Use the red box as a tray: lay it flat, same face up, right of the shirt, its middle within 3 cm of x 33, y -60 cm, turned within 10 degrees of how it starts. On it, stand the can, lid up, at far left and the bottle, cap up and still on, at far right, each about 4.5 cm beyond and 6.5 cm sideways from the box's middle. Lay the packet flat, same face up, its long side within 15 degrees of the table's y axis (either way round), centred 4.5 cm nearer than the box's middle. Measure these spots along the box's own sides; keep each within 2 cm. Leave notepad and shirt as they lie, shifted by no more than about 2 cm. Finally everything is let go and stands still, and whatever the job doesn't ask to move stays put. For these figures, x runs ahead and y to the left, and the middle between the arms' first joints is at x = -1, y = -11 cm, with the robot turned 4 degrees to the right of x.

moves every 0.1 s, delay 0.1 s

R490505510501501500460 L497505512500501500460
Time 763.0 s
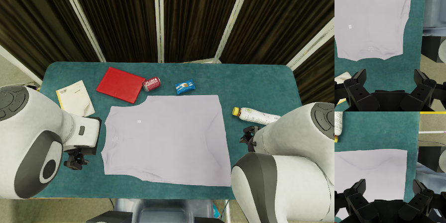C568 R562647271501600500497500400085e556563153 L439648280499600497495497400085e432563162

R480511519501502500460 L494510524501502499460
R480511518501502500460 L494510524500502499460
R472517523500503501460 L491515531499503499460
R468520528500504501460 L489517537499504499460
R464521533500505502460 L487520544500504499460
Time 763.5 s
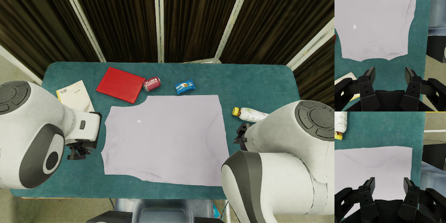C568 R558649276501600503496503400048e556561156 L438650285500600499494499400049e432560167

R469518529499504502460 L488517537499504499460
R468519530499504502467 L487518539499504499465
R467519533500504502476 L486519541499504499474
R464521536500505502486 L486519545500505499483
R468518530500504502500 L488517538499504499492
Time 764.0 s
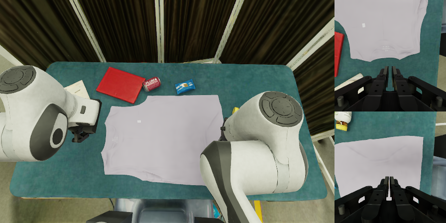C568 R548655285501600506492506400003e556558167 L435656298502600500490500400004e432556182

R467519530499504502500 L488518539499504499500
R466520532500505502500 L488519541499504499500
R463521535500505502500 L488520545500505498500
R468519530499504502499 L490518538500504498499
R467521531499504502499 L490520540500504498499
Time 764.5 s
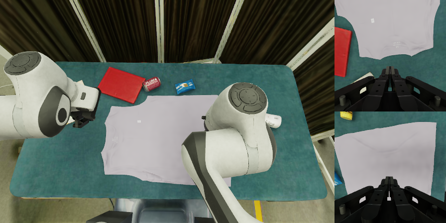C568 R537660295501600508488508401001e554555179 L431661311502600500486501401001e432555198

R466522533500504502499 L491520542500504497499
R464523536500505501499 L490521546500504497499
R469520530500504501499 L491518539500503497499
R469521532500504500499 L490520540500503498499
R469522534501504500499 L490520542500504497499
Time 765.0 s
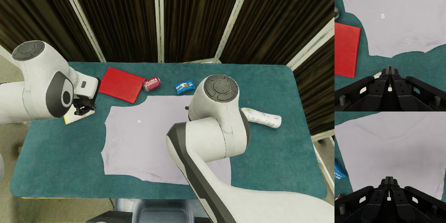C568 R527666305499600510484509402001e553555193 L429666324504600501483502402001e432556212

R466523537501504500499 L489521546501504497499
R471521531500503500499 L490519539500504498499
R470522532500503500499 L489520541500504498499
R469523534501504500499 L489521543500504498499
R465524538501504500499 L488522547501504497499
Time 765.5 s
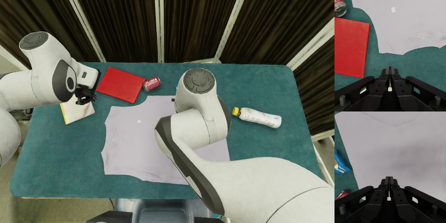C568 R516671315499599512480512403001e552557207 L426672337505600501479502402001e432560227

R469522532501503500499 L490519540501503497499
R468523533501503500499 L489521541501503497499
R467524535501504500499 L489521543501504497499
R465525537501504500499 L489522546501504497499
R470522532501504500499 L491519540501504498499
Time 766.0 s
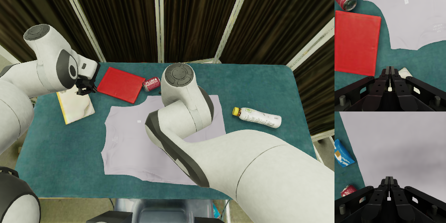C568 R507676324499599514477514404001e550561219 L423677349507600502476504403001e432566238

R469524534501504500499 L492521541500504498499
R468524536501504500499 L492521542500504497499
R466525540502504500499 L492522545500505496499
R472523534502503500499 L493519537499504496499
R471525535502504500499 L492520538499504496499
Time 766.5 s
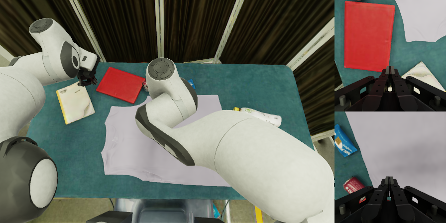C568 R496681334499599516473515405001e547567230 L419682363508600504473506404001e431574250

R470525537502504500499 L493520540499504496499
R467526540502504500499 L492521545499505496499
R472523535502503499499 L494518538499504496499
R471525536502504499499 L494520540499504496499
R472525535502504499499 L494520539500504496499
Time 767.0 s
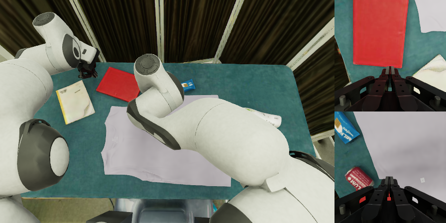C568 R486687344498598519470517406001e542575240 L416688375509599504469507405001e428584260

R473523534501504498499 L494519539500504496499
R475522531501504498499 L494518536500504496499
R481519526501503498499 L495516529499504496499
R485517522501503497499 L497513525499503496499
R489515519500503497499 L498511521500503496499
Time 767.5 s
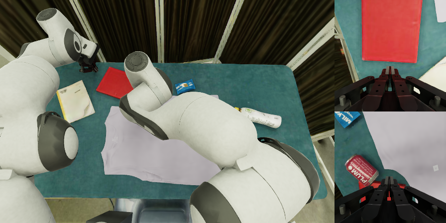C568 R477692352497598521467519408001e537584247 L414692386510599504467507406001e426596268

R491514517500503497499 L499509518500503496499
R492512516500502497499 L499509515500503496499
R493512514500502497499 L499508513499502497499
R493512513500502497499 L499508512499502497499
R493512512500502497499 L499508512499502497499
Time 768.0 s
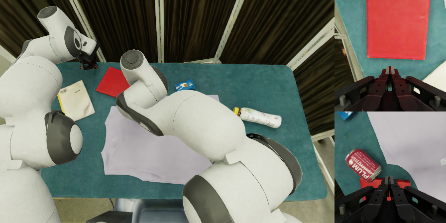C568 R473694356497598522465520408001e534589250 L413694391511599504465508407001e425603271

R493512512500502497499 L499508511500502497499
R496511510500502497499 L500507508500502497499
R498510508500502497499 L500506505500502497499
R500509506500501497499 L501505503499502497499
R501508505500501497499 L501504501499502497499
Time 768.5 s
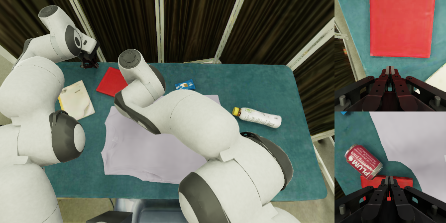C568 R471695358497597522465520409001e533591252 L412695394511599505465509407001e424607273

R501508505500501497499 L501504501499502497499
R501508505500501497499 L501504501499501497499
R501508504500501497499 L502504500499501497499
R501508504499501497499 L502504500499501497499
R500508504499501497499 L502504500499501497499
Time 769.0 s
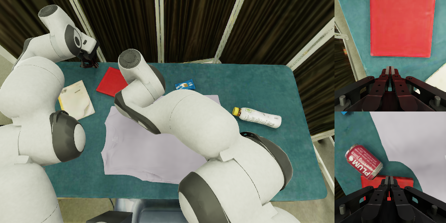C568 R471695358497597522465520409001e533591252 L412695394512599505465509407001e424608273

R500508504499501497499 L502504500499501497499
R500508504500501497499 L502504500499501497499
R500508504500501497499 L502504500499501497499
R500508504500501497499 L502504500499501497499
R501508504500501497499 L501504501
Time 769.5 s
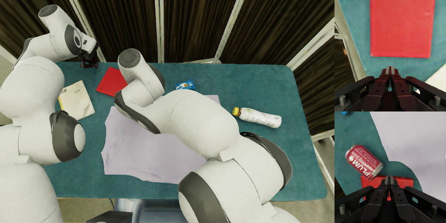C568 R471695358498597522465520409001e533591252 L412695394512599504465508407001e424608273

R501508504500501497499 L500503501
R501508504500501497499 L500502501
R501508504500501497499
R501508504500501497499
R500507503
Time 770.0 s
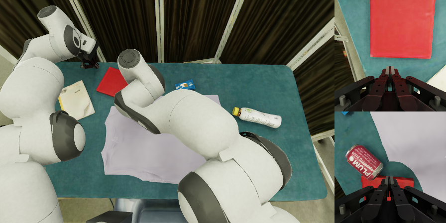C568 R472696359499597522465521409001e532592252 L412696394514599504465509407001e423610274

R499505503
R499503502
hold
hold
hold
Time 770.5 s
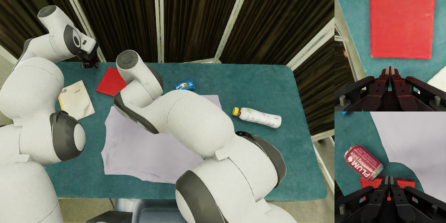C568 R471698359500597522465521409001e532593253 L413696394514599504464509407001e423610274

hold
hold
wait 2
R499506502 L498506500
R498511503 L496512500
R497521505 L494521500
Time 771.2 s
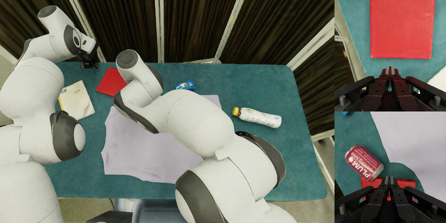C568 R471698359500598522464521409001e531594253 L412697394514599504464508407001e423610274

R496528506500499500499 L494529502
R496533506 L495533503
R496534506 L497534506
R496529507 L498529507503499501499
R496522507502499503499 L499522508503499501499
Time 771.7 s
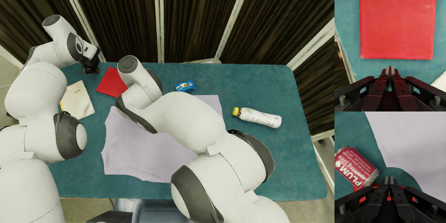C568 R471708359502598520465520408001e530599255 L411707392515599501464506407001e422614275

R496515507502500503499 L499515508503499501499
R496511506502500503499 L500511508503499500499
R495508506502500502499 L501508507503499500499
R494507506502499502499 L501508506503499501499
R493507506503499502499 L501508506503499501499
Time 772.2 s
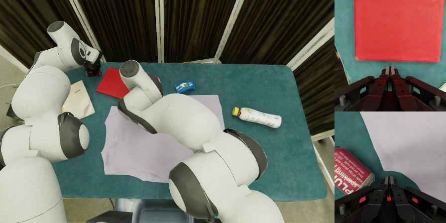C568 R471714360502598520465519408001e529604257 L411713392515599501465507407001e422618276

R493507506502499502499 L502508505
R494506506502500502499 L502507505
R495506506502500502499 L503506504
R495505506502500502499 L503506504
R494505506502500502499 L503505503
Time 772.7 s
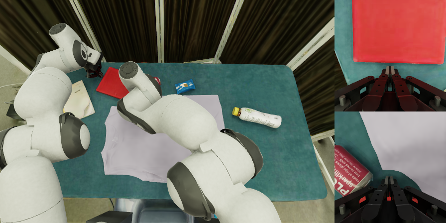C568 R470716360502598520465519408001e528606258 L412715393515599502465507407001e422619276

R494506505502500502499 L504505503
R493507505502500502499 L504505502
R493507505502500503499 L504504502
R492507506502500503499 L505503502
R491507506502500503499 L506504501
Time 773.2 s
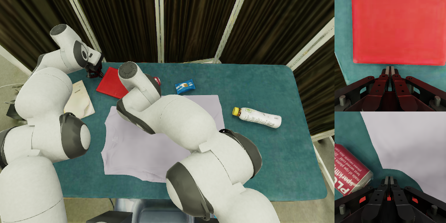C568 R470716361502598520465520408001e527606258 L412716393515599502465507407001e422620277

R491507506502499503499 L507504501
R489507506502499503499 L509504500
R488506507502499504499 L512504499501500500499
R484506508503499505499 L516504498
R481505508504499506499 L521505496500500499499
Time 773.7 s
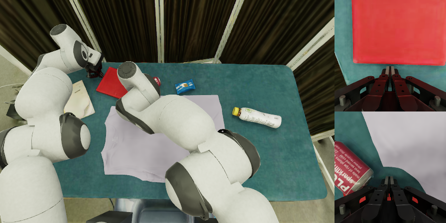C568 R468716362502598521465520408001e527607258 L412716393515599502465507407001e422620277

R479504509504499506499 L526505494499500498499
R477504509504499507499 L529505492498500497499
R476500509504499507499 L530504490497500497499
R474496510505499508499 L533502489497500496499
R474486510505499508499 L533494489497500496499
R474477510505499508499 L533487489497500496499
R474463510505499508499 L532473489497500496499
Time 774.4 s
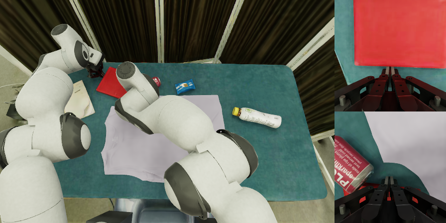C568 R467716362501598522466521409001e526607258 L414716393516599502464508407001e423619276

R474450509505499508499 L532460488497500496499
R474439507504498508499 L532451486496500496499
R475433504503498508499 L533447483495500496499
R475437501502498508499 L533453480494500496499
R474444499502498508499 L532461478493500496499
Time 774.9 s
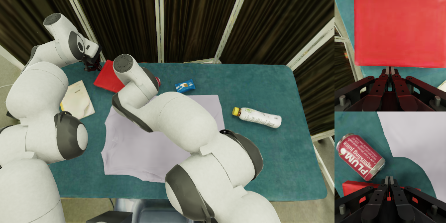C568 R467704365502597525465524409001e527603256 L414702396516599506464511408001e423614275

R473460498501497509499 L531478477493500496499
R472473498501497510499 L531491477492499496499
R472481498501497510499 L530500477492499496499
R472485498501496510499 L531503477492499497499
R472485499502496510499 L531502478493499497499
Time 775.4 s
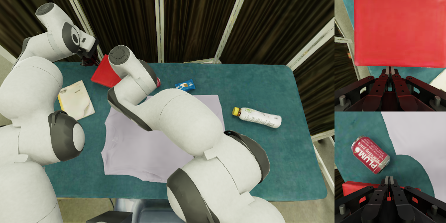C568 R467696365503597524464524410001e528599254 L414694396516598506463512408001e423610274

R472484499502496510499 L531501479493499497499
R472484500502496510499 L531501479493499497499
R472484500502496510499 L531500480493499497499
R472484500502496510499 L531500480493500497499
R483482494502496510499 L542500473493500496499
R494481488502496510499 L554499466493500496499
R506479482502496510499 L566499459493500496499
